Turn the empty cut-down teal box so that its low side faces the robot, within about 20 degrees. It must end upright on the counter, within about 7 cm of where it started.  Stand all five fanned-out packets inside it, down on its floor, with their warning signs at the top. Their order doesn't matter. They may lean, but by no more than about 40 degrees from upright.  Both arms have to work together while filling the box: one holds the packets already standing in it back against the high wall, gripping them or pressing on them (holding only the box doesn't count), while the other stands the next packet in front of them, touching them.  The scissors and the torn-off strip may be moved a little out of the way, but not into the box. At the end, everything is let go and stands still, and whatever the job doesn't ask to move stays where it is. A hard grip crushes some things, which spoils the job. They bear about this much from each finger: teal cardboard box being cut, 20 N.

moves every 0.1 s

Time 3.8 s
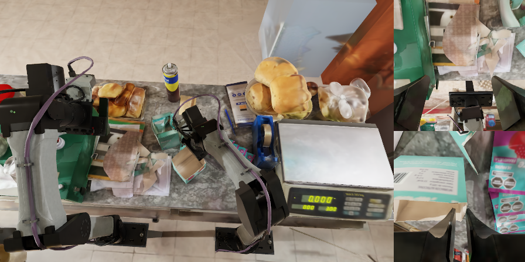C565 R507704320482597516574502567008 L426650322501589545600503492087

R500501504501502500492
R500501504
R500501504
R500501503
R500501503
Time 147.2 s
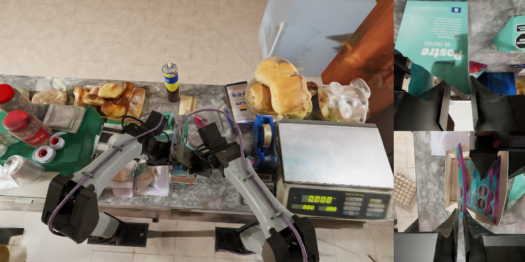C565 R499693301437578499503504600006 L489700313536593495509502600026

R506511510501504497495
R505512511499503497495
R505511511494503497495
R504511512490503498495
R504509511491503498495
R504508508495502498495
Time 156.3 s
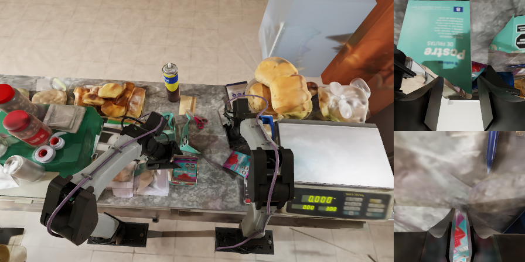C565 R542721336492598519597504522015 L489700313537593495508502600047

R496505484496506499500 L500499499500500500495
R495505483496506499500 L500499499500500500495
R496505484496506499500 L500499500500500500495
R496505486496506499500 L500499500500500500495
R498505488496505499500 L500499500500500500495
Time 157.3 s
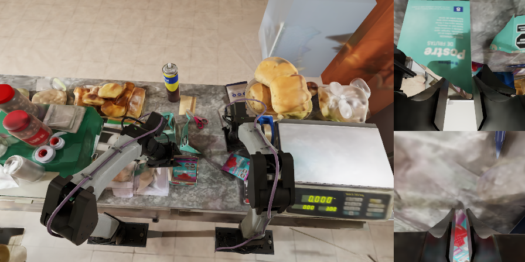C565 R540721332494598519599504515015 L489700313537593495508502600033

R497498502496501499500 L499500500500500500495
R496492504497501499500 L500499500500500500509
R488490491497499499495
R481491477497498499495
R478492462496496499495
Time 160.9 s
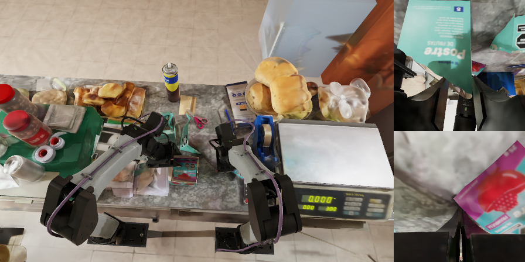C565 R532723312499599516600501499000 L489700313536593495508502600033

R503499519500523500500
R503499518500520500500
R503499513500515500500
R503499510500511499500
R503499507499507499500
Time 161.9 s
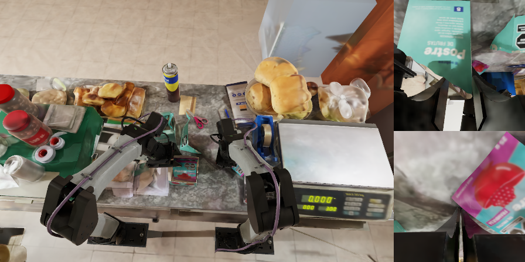C565 R531722316502599516597502476006 L489700313536593495508502600033

R495464495503501499507
R498453493509501498500
R509450486516501498508
R519455480519502497507
R531470471519503496509
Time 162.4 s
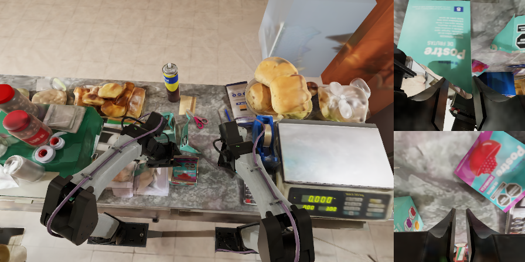C565 R533706312503594535597507475015 L489700313536593495508502600033

R537480471519503495506
R536488476518502495509
R529490485518500495506
R522492492518499495509
R518494494518499495506
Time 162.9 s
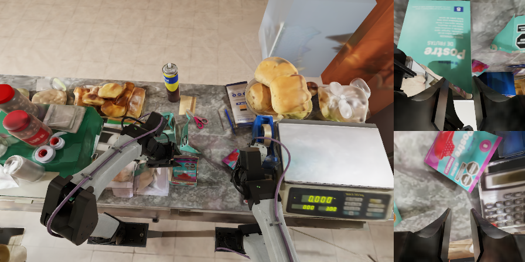C565 R545703301508584554595510471028 L489700313536593495508502600033

R512495499514498496500
R507494505509498497500
R503493509505497497500
R502495509503498498500
R502496508503498498500
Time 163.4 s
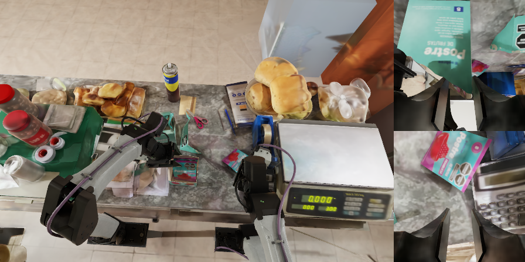C565 R547702299509579561595511472030 L489700313536593495508502600033

R501496508503498498500
R501496507503498499500
R501497505
R501498503
R499499501
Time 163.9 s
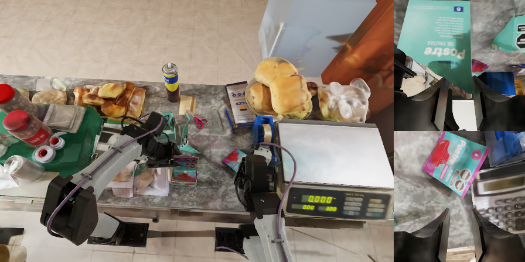C565 R548701301510577563596510473030 L489700313536593495508502600033

hold
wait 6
R496507499508513511500
R494514498516527521500
R493520498522538530508
R495515502527544534508
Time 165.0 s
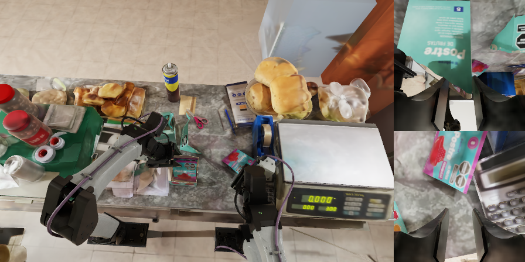C565 R546707299510571570585531456035 L489700313536593495508502600033

R498510508529548536509
R502508510529550537505
R507507512523542530500
R512506513518534522500
R513501512513523513500
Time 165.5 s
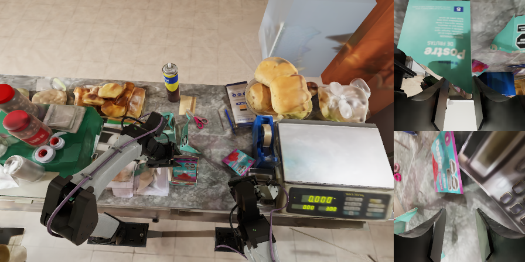C565 R544714300520559578543567439042 L489700313536593495508502600033

R510498510509515507500
R507496507506509503500
R506497505504507501500
R506499502503505500500
R505500501502504499500
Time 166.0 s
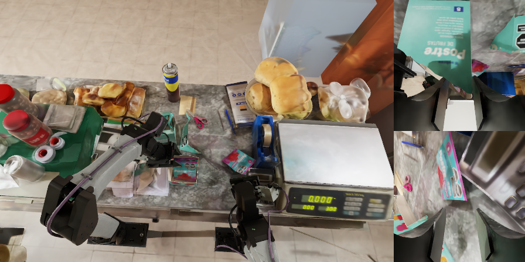C565 R545713302523556580535572440042 L489700313536593495508502600033

R505501500502504499500
R504501500501503499500
R503500501
R502499501
hold
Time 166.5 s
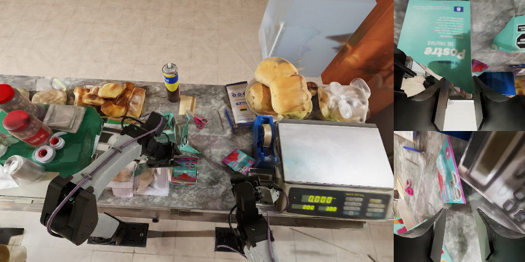C565 R546713303526554580533573440042 L489700313536593495508502600033

hold
hold
R501503503
R503505507
R503506511
R503504515
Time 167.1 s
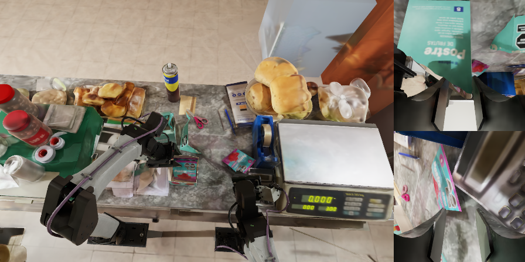C565 R548715304529556578532571437042 L489700313536593495508502600033

R498499517502496501500
R498497516503495501500
R498497511502496500500
R498498506502496500500
R497499503500496499460
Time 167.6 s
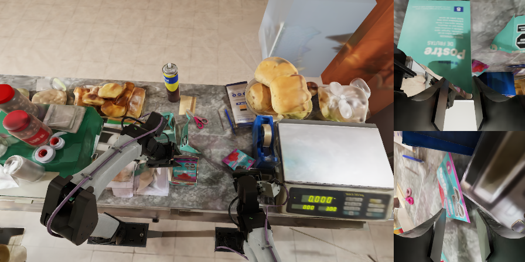C565 R549715308528554579531573439033 L489700313536593495508502600033

R497500501500496499460
R496500501500496500477
R497510494494496498488
R498514490491497498490
R499515490491497498490
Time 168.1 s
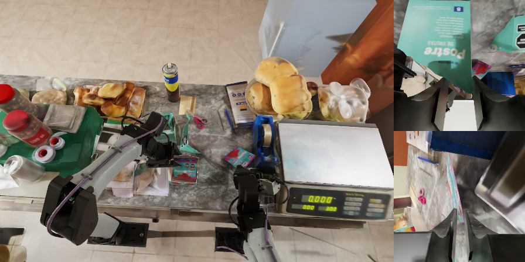C565 R548711311527548584530578445011 L489700313536593495508502600033

R499514490492497498491
R499514490492498498491
R498514490492498498491
R499514490492498498491
R500514490492499499491
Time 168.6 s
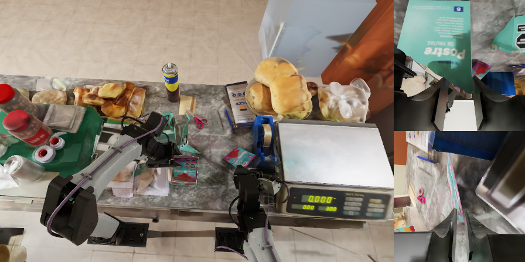C565 R548711311526549583532577445011 L489700313536593495508502600033

R500514491493499499491
R500514491493500499491
R500515491493500499491
R501515491493500499491
R498507493494500499491
R496500495494500499491
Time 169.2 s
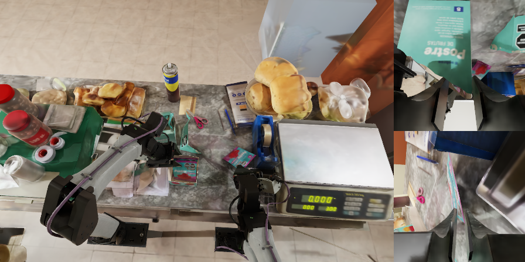C565 R548710311526549583532576444011 L489700313536593495508502600033

R495496497494500499491
R495494499495500500491
R496493501497501501491
R496491503
R496491505
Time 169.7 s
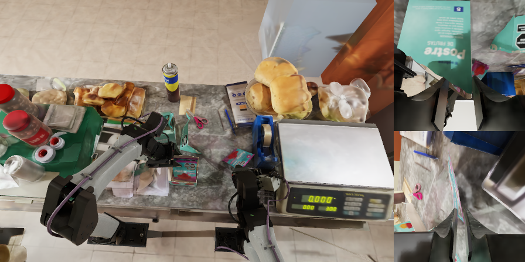C565 R546708311525554580536572440010 L489700313536593495508502600033

R496490506501502502492
R497489507502503503492
R497488507503503503492
R497487507503504503492
R497486508504504503493
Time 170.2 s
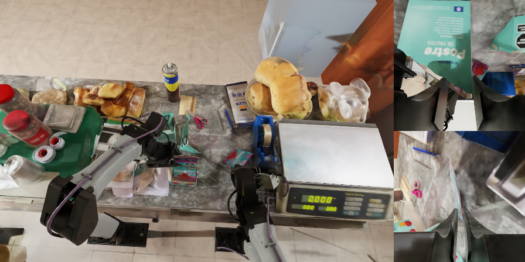C565 R545706311525556579537570439009 L489700313536593495508502600033

R498484508504504504493
R499482509505505504493
R499473509506505504493
R499466509507505504493
R500451510506503502493
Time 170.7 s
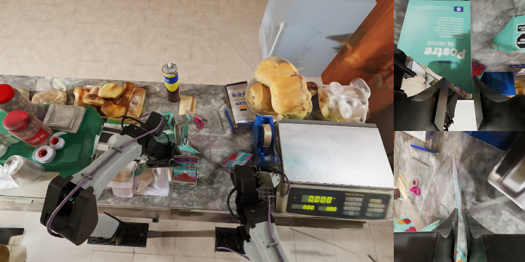C565 R544703310525560576539566435007 L489700313536593495508502600033

R501436512506502500494
R501427512502498493495
R499420515501495488495
R498426506500481481495
R498435494499469476495
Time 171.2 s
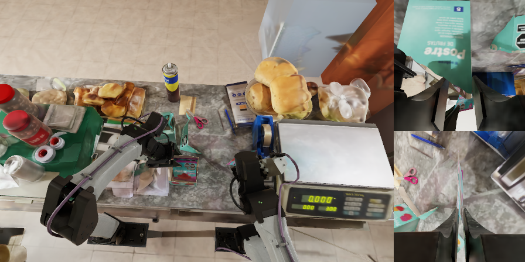C565 R544686307525569568560545433006 L489700313536593495508502600033

R498445483497459473495
R494446481497453473495
R486450492505442478495
R480455502511433483495
R471459511515424488495
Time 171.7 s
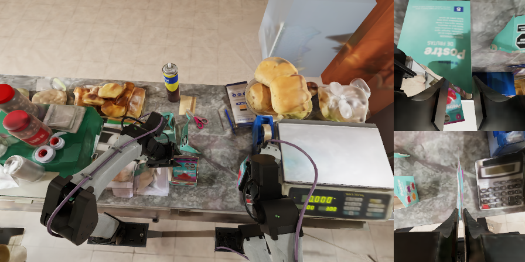C565 R544678293500577563598513484006 L489700313536593495508502600033

R460456518519417491495
R457457521523418496495
R461463520524422500495
R465467518525428503495
R466468516526430504495
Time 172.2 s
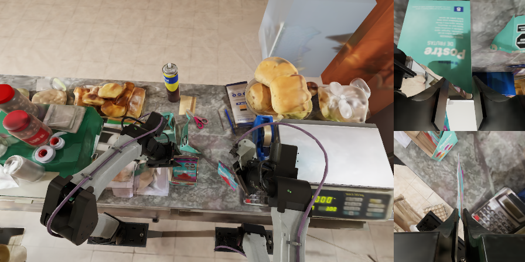C565 R534673291447576538570513570006 L489700313536593495508502600033

R456473517526430509495
R448478518523431514495
R441485522520445517495
R440489527518461520495
R446491530517479518495
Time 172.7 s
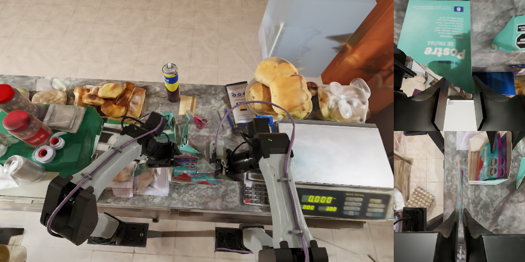C565 R516673292422562491500514599006 L489700313536593495508502600033

R451492535515491516495
R461493538515498512495
R468494536513503510495
R478494532510505508495
R484493528508505507495
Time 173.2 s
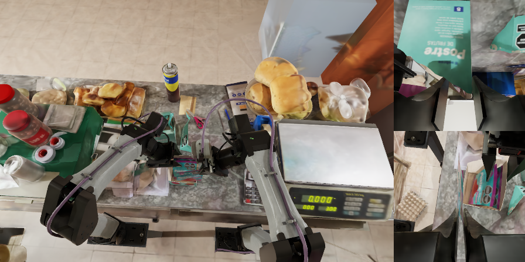C565 R506675296419557488491508599006 L489700313536593495508502600033

R488490526508504507495
R489490523508504507495
R489490522508503506495
R489490522508503506495
R490491520508503506495
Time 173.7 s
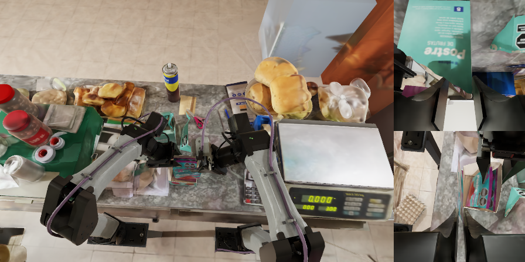C565 R505674297417555489492508599006 L489700313536593495508502600033

R492492519508502505495
R495494516507502503495
R497495513507501502495
R498496511506500501495
R499497508505500501495
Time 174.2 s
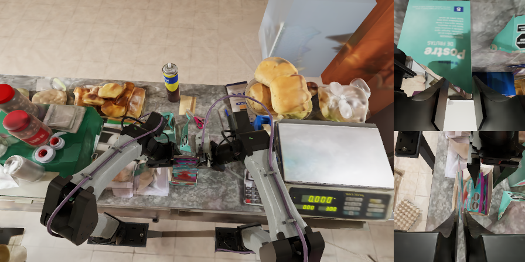C565 R503673301415553493494504600006 L489700313536593495508502600033

R499498505504500500495
R500498503
hold
hold
hold
R498500500499493500495
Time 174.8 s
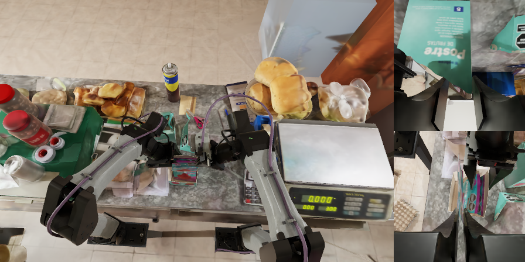C565 R503672302415553494494501600006 L489700313536593495508502600033

R495501501498487501495
R496507501497488501495
R498514497497491501495
R502516494499495501495
R503518493498497501495
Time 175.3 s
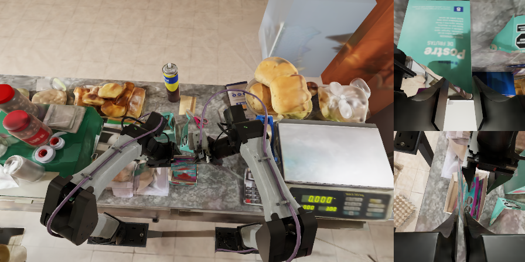C565 R502674304416552486484501599006 L489700313536593495508502600033

R507519493497498501495
R510516495
R510512496498499500495
R509512494497500499495
R504517491495499496495
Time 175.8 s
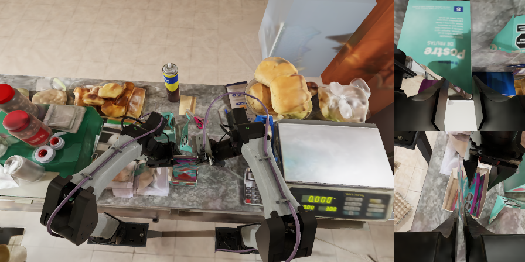C565 R504677304416552486483498598006 L489700313536593495508502600033

R502521491495500494495
R499524491496501492495
R497526492497502489495
R494528493494508487495
R494528496492515486495
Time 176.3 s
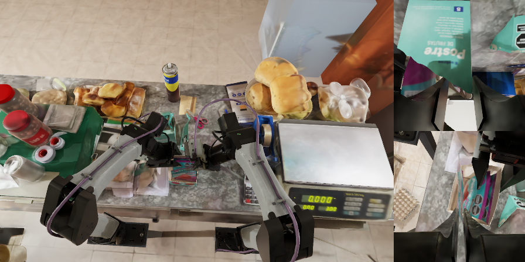C565 R500684301420558484484504599006 L489700313536593495508502600033

R497532499489520488495
R500535502487523492495
R503534504488518494495
R504532504491512495495
R503524504495507495495
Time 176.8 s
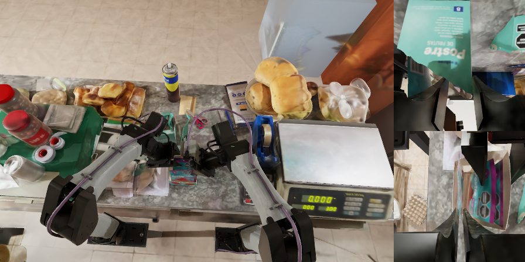C565 R499693300421561491502517599006 L489700313536593495508502600033

R503523503496504494495
R503519503499503494495
R504516504501502495495
R505514504503502495495
R506513504504502495495
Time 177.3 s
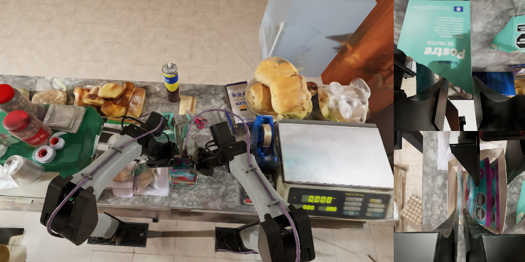C565 R498695302422562493504515599006 L489700313536593495508502600033

R506512503501502496495
R506510503498502496495
R506508503498502496495
R506508503498501496495
R505508503499501496495
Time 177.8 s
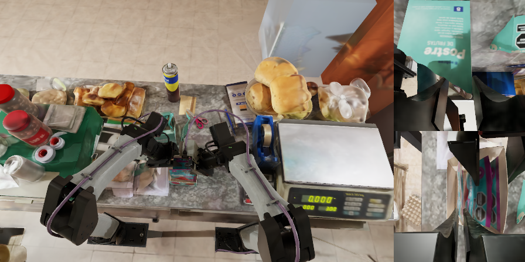C565 R498696302422563493504516599006 L489700313536593495508502600033

R505507503499501496495
R505506503499501496495
R505506503499501497495
R504504503500501497495
R503502502
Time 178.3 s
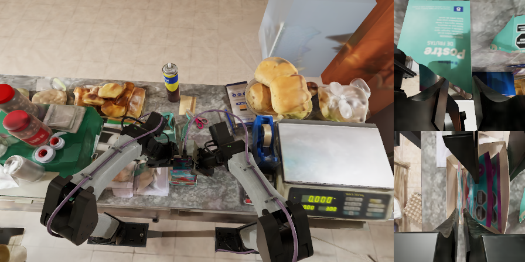C565 R499698302424564492505518598006 L489700313536593495508502600033

R502501502
R502500502
R501500502
R501500502
R500500502
R500499502
R500499502
R500499502
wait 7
R500499501501500500514
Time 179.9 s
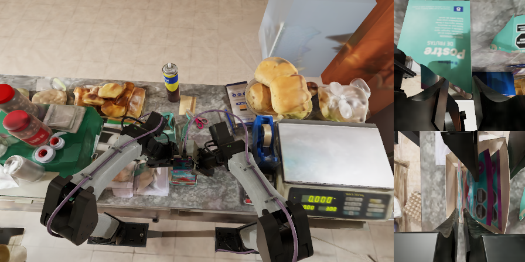C565 R499698302425565493505518598007 L489700313536593495508502600033

R500499501501500500507
R500499501501500501505
R499500497
R499500495497500501500
R499500495497500501500
R499500495497500501500
R499492495497500501500
R500484496497500501500
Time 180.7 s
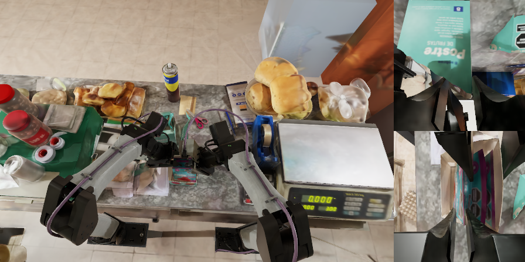C565 R500697304425566495505514599013 L489700313536593495508502600033

R509474495
R518467492
R533467486497499501500 L500501499500500500514
R542469481496498501500 L499501499
R544474477495497502508 L499493499500500500496
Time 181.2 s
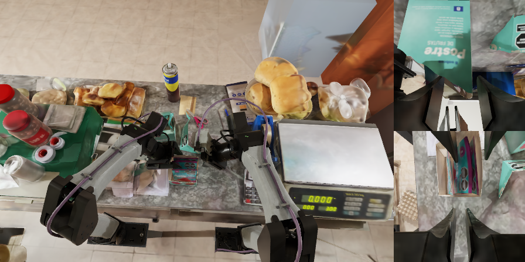C565 R512686307425567500511511599014 L489700313536593495508502600044

R541477474495495502508 L499485499500500500495
R534479473494494503510 L499475499500500500495
R529480474494493503506 L498468497
R524483476493494503508 L496473493
R521486477492494503505 L494481490496500502500
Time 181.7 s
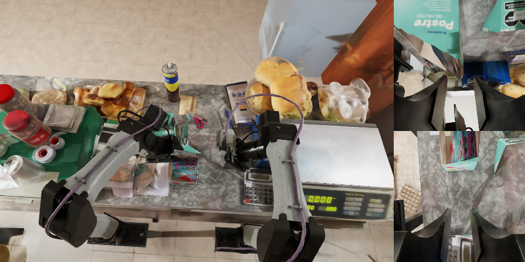C565 R528678305426567502510509599029 L490691315538592499508498600037

R512491479492495503500 L494491489495500503500
R503496481492495503500 L494495490496500502500
R497499482491496502500 L487492492496500502506
R496500484491497502500 L479486494497500502506
R497500486491498502500 L462473495498501501511
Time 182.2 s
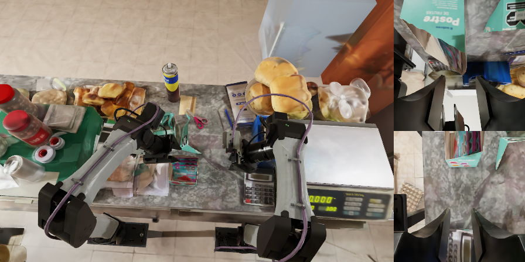C565 R530676303425566500507508599030 L487688315537593497507500600044

R497500486491498502500 L447463496498501501507
R497499486491499502500 L458471491497502501500
R497498486492499502500 L478484484495504501500
R497497486492499501500 L495497479494506500500
R497497486492500501500 L499500483494505500500
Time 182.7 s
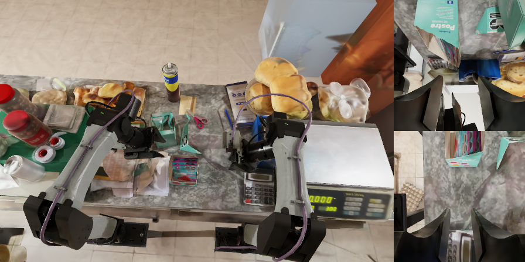C565 R531677304425566499506509599030 L475680316536593500505498600049

R498497485492500501500 L500499487495503499500
R498497485492500501500 L500499489496502499500
R498497485492500501500 L500499491497502499500
R498497485492500501500 L500499494
R498497485492500501500 L500499497
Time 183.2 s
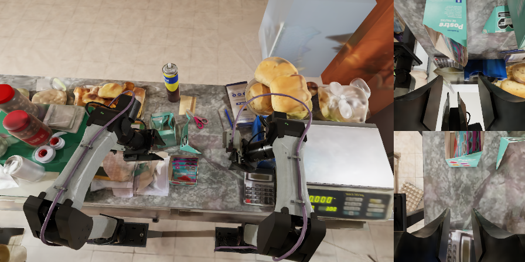C565 R531677304425566499506509599030 L475679314536593495508502600049

R498497485492500502500
R498497485492500502500
R497497485492500502500
R497497485492500502500
R497497485492500502500
